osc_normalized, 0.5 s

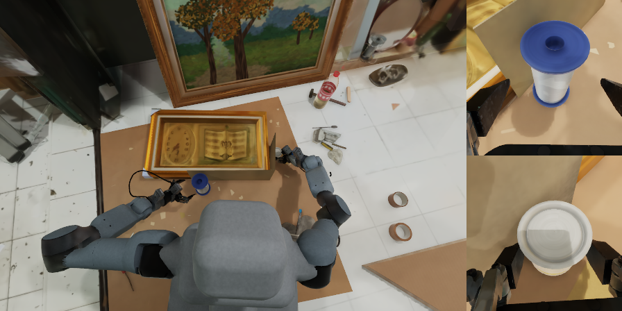R 596 -243 44, 48 51 -72, 73 -69 0, 62. L 333 254 168, 51 -61 -61, -76 -64 0, 96. Camera 16 10 1446, 37 1 -93, 3 -100 0

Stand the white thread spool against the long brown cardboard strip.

[0.027, 0.087, -0.022, 0.000, 0.000, 0.000, 0.58, 0.000, 0.000, 0.000, 0.000, 0.000, 0.000, -0.90]
